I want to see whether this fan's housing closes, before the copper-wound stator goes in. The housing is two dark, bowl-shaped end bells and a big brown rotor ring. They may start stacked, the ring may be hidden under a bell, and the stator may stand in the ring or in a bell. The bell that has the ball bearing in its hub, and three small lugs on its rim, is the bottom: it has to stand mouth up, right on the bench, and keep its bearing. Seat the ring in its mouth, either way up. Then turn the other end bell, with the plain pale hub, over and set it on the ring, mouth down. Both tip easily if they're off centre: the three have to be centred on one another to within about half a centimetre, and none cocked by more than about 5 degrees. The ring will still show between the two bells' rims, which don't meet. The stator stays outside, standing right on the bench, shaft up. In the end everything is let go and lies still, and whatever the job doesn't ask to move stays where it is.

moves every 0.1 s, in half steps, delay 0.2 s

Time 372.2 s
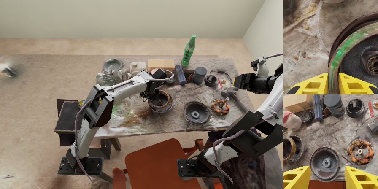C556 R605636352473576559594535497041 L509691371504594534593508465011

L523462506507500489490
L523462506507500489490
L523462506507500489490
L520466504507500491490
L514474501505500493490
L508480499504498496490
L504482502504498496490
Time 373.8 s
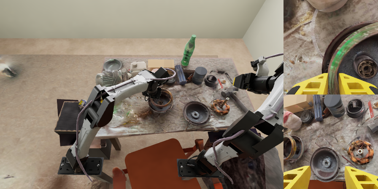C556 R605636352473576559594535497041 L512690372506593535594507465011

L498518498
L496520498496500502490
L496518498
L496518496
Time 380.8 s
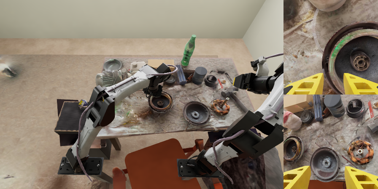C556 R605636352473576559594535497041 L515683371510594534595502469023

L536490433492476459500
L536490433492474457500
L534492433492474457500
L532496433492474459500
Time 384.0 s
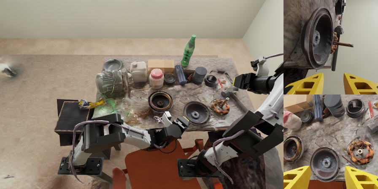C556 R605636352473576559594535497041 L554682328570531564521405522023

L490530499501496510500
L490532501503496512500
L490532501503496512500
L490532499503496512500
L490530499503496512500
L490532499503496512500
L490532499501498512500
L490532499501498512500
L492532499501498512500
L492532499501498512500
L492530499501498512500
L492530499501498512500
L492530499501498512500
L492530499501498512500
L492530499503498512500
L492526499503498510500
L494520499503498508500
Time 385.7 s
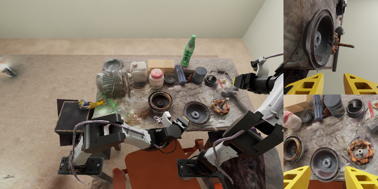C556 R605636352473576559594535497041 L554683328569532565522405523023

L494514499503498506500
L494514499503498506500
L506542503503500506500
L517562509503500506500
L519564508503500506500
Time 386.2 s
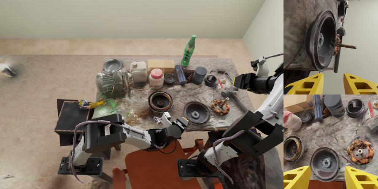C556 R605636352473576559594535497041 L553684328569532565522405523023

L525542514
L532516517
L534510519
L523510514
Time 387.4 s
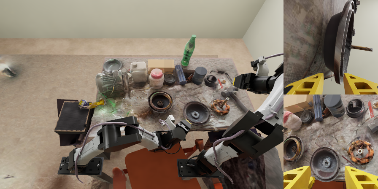C556 R605636352473576559594535497041 L561698331569533565523406523023

L510502519
L505502516
L505502514
L503502514
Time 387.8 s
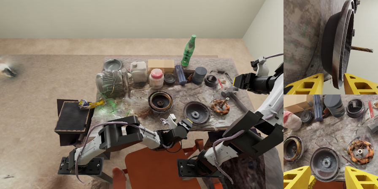C556 R605636352473576559594535497041 L563698332569533565523406523023

L503502514
L503502514
L503502514
L503502514
L503502512
L501502508
L502500502
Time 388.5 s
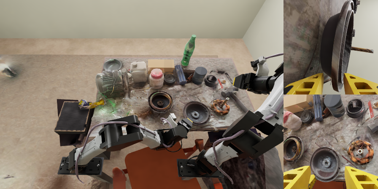C556 R605636352473576559594535497041 L563698334568533565524406522023

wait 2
L500498504
L501498508
L501498508
L501498506
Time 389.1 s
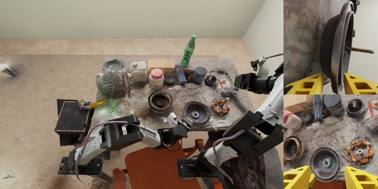C556 R605636352473576559594535497041 L563698334568533565525406522022

hold
hold
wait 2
L500502502500500500477
L498504500500500500477
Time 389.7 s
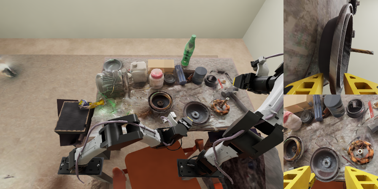C556 R605636352473576559594535497041 L563698335568533565525406522022

L498504500500500500494
L498504500500500502494
L498464500502500500494
L498422500504498498494
L498382500506500495494
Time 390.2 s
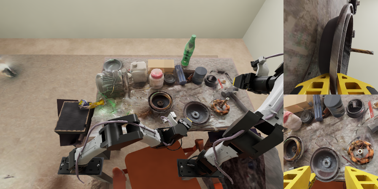C556 R605636352473576559594535497041 L563698335568533565525406522007

L498346500507500489494
L502354502509498483494
L507322505512498475494
L511326507513496471494
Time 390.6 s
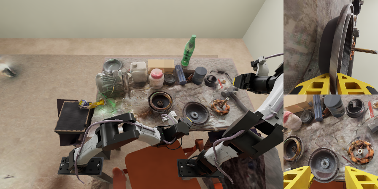C556 R605636352473576559594535497041 L561695334566542563535409524007

L513330509513496467494
L517334511513494463494
L515336511513494463494
L517334511513494463494
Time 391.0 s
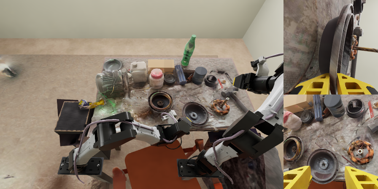C556 R605636352473576559594535497041 L560695333565544562538411523007

L517336511513494463494
L517336511513494463494
L517334511513494463494
L517334511513494463494
L517334511513494463494
L517336511513494463494
L517336511513494463494
L515340511513494463494
L500500500500500500494
L500500500
L502490502
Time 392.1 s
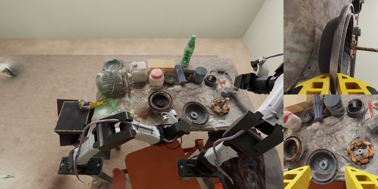C556 R605636352473576559594535497041 L561694333565544562539411523007

L504484504501498494494
L504484504501498494494
L502438504501498492494
L504392504501496490494
L504346504501496486494
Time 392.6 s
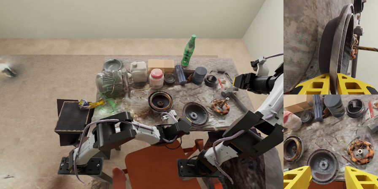C556 R605636352473576559594535497041 L560695333565545562540411523007

L504354504502494480494
L511318507503494470494
L517324509505492465494
L517328511507492463494
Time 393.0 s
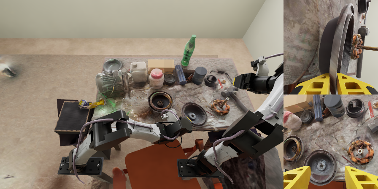C556 R605636352473576559594535497041 L558692332560553560548416526007

L519338512508492459494
L517348513509492461494
L515350513509492463494
L515352513509492463494
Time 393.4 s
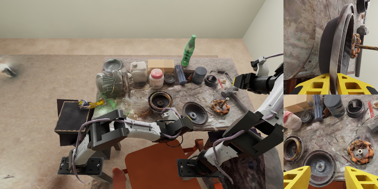C556 R605636352473576559594535497041 L559689332560554559548417526007

L515350513509492463494
L515350513509490463494
L515350513509490463494
L515350513511490463494
L515348513511490463494
L515350513511490463494
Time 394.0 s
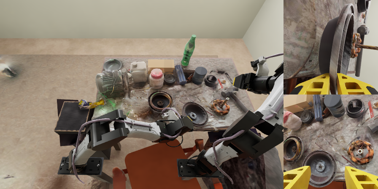C556 R605636352473576559594535497041 L559689332560554559548417527007

L515350515511490463494
L500500500500500500494
hold
L502490502
L505476506503498494494
L505476506503498494494
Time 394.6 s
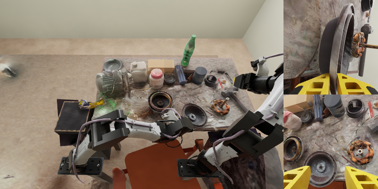C556 R605636352473576559594535497041 L558691331560556557551418527007

L505434506503494488494
L505388506501492484494
L505346506500490480494
L505350506502490476494
L513316507505488465494
L519320510507490461494
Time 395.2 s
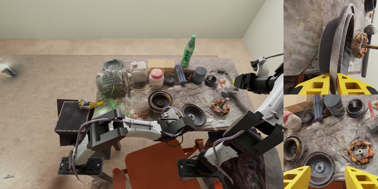C556 R605636352473576559594535497041 L556689331555562556556423531007

L519324510508490459494
L519336510510490459494
L515352509509492463494
L507320509509488461494
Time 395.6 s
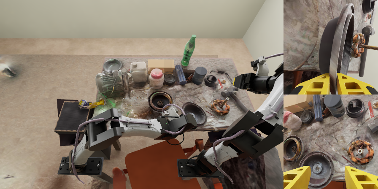C556 R605636352473576559594535497041 L557684331556561556554422532007

L507322509509488461494
L509324509509488461494
L513332511510490459494
L509348511511490463494
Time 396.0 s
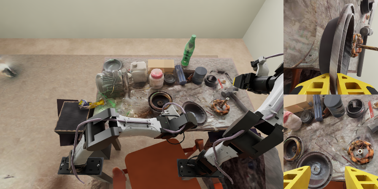C556 R605636352473576559594535497041 L557681331556561556553422533007

L499316510509488461494
L499320510509488463494
L503322510509488461494
L507330511510488459494
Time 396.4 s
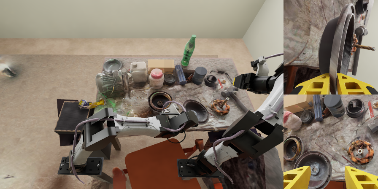C556 R605636352473576559594535497041 L556677330555562556552422534007

L503346512511490463494
L477342512502492476494
L477346512502492476494
L487344513505492469494
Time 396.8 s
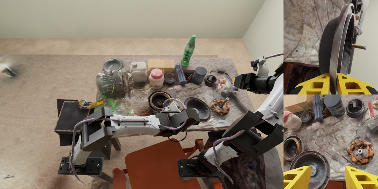C556 R605636352473576559594535497041 L557673330556562555552422535007

L503342516511492461494
L505350510511492463494
L505358510511492463494
L481342510502494474494
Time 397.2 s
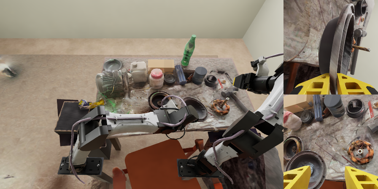C556 R605636352473576559594535497041 L554671331554564554553424537007

L481342510502494474494
L489342513505494469494
L503346516511492461494
L503358510511492465494
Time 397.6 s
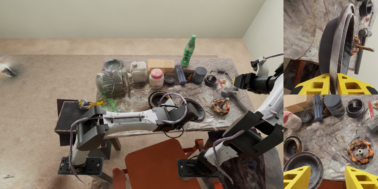C556 R605636352473576559594535497041 L551670331551568552557428539007

L471360509502496478494
L443356511493500489494
L451354514496498482494
L481352518507496469494
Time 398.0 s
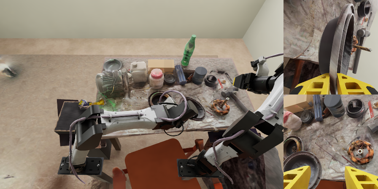C556 R605636352473576559594535497041 L547668330548574547562434542007

L505358512513498465494
L502370502511500471494
L472372502502504482494
L440370507495506492494
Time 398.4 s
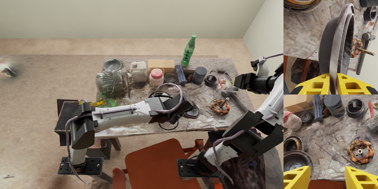C556 R605636352473576559594535497041 L544664333548575546561434545007

L443368511497504490494
L443362517499504488494
L441364511497508490494
L450376502497510490494
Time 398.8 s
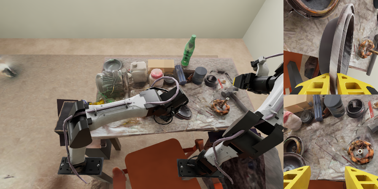C556 R605636352473576559594535497041 L534661334539584537569446549007

L448384503495510490494
L450392502495510492494
L450402498495510494494
L470416499501508490494
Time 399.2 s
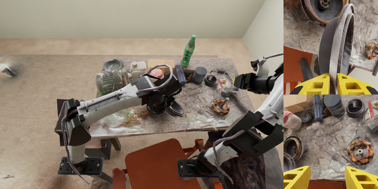C556 R605636352473576559594535497041 L523653335532591527575458552007

L478426498501508490494
L477434494499508492494
L476442496497508494494
L482452500499506494494
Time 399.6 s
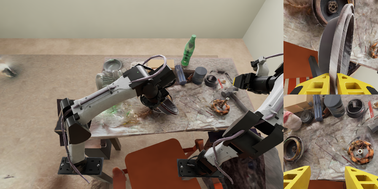C556 R605636352473576559594535497041 L517647335529593523578463551007

L486460499499506494494
L488468499498504496494
L490472497496504496494
L490474499496504496494
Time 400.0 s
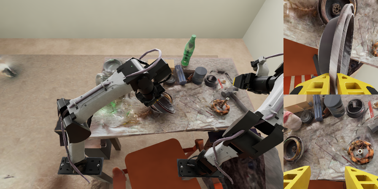C556 R605636352473576559594535497041 L513644335528594520580466550007

L492474499497504494494
L498474496512546501494
L501476494525588508494
L503476494535620515494
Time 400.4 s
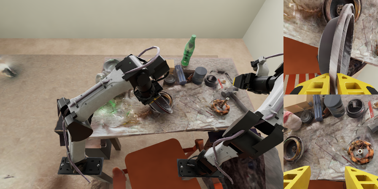C556 R605636352473576559594535497041 L511643336526595518583468547007

L503478492540638519494
L503480492542646520494
L505480493544650520494
L505480493544652520494
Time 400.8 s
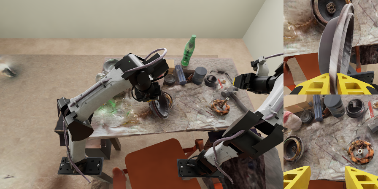C556 R605636352473576559594535497041 L510643336526595517596476485007

L505478493544652518494
L503478492544652518494
L503478492542652518494
L505480492542654520494
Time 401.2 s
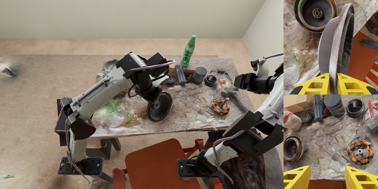C556 R605636352473576559594535497041 L510643336526595515561496421007

L505482492542654520494
L507482493542654518494
L505482492542654520494
L505480490542654520494
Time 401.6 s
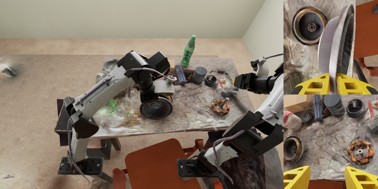C556 R605636352473576559594535497041 L510643337524596514489516402007

L503482490544652520494
L503484490531610513494
L503484490519568506494
L503484490510534499494
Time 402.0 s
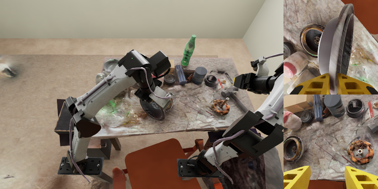C556 R605636352473576559594535497041 L510643337523596514427526437007

L503484488504518498494
L503484488502510496494
L503484488501506494494
L505484488499502494494
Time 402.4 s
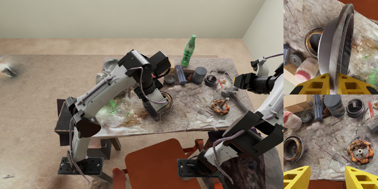C556 R605636352473576559594535497041 L510642337523596514418527449007

L503484486
L498494498506506479494
L493502509511510467494
L477502510514512459494
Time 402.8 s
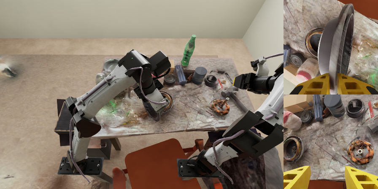C556 R605636352473576559594535497041 L511644338525596515418529450006

L456488502514514457494
L462476499516516450494
L474474498517520446494
L480480496515522446494
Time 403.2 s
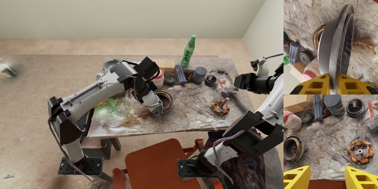C556 R605636352473576559594535497041 L509651345540589522423546455007

L483486493513524447494
L487484491513526447494
L491480489515528444494
L493474489517530442494
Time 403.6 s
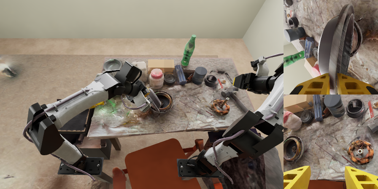C556 R605636352473576559594535497041 L503657352562573530436569466007

L495470486519532442494
L495468484519532442494
L496466480519534442494
L496468478517536442494
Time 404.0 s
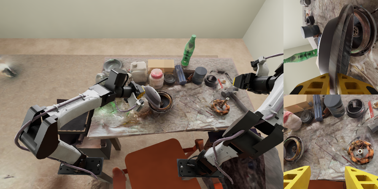C556 R605636352473576559594535497041 L500661358576555534450583476007

L498476480515536442494
L500496480509538447494
L498518476502536454494
L501520466491532471494
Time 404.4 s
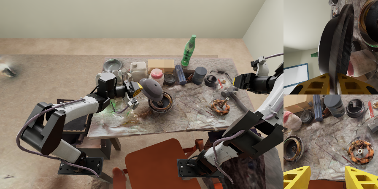C556 R605636352473576559594535497041 L498658364592519535479598501007

L507520461484526483494
L511508465489522489494
L512500473497518490494
L510500477497514492494
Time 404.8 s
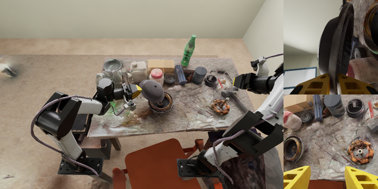C556 R605636352473576559594535497041 L498665364596510527490599499007

L510500479497512492494
L510498479499512492494
L510498477499512494494
L510496477499512494494
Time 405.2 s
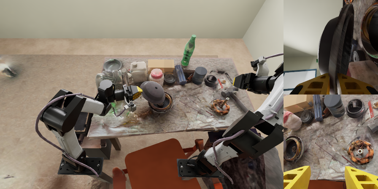C556 R605636352473576559594535497041 L498667364596509526491600499007

L510490475499512494494
L508484475499512494494
L508482475499512494494
L508482475499512494494
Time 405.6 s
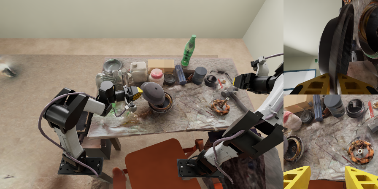C556 R605636352473576559594535497041 L498669365596509526491600499007

L510482473499512494494
L510482473499512494494
L508482475499512494494
L508482475499510494494
L508482475499512494494
L508484473499510494494
L508484473499510494494
L508486473499510494494
L506488475499510494494
L506488473500510496494
L506490473498510496494
L506490473498510496494
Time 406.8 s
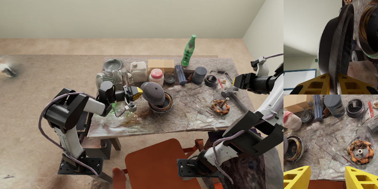C556 R605636352473576559594535497041 L498669364596509526491600499007

L506490473498510496494
L506490473498510496494
L506490473498510496494
L506490473498510496494
L506490473498510496494
L508488475500510496494
L508482481502508496494
L507482487504506496494
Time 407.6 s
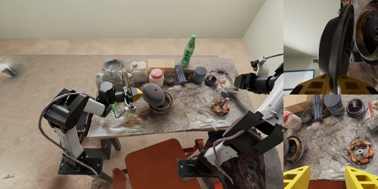C556 R605636352473576559594535497041 L498671363596510524491600496007

L503482492504504496494
L503482494504504496494
L503484494
L503486494
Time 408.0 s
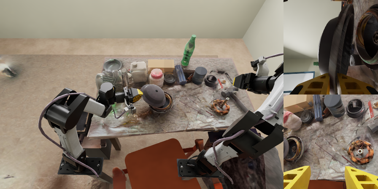C556 R605636352473576559594535497041 L499670362597509523492600496007

L501486494
L502486496
L502488496
L502486496
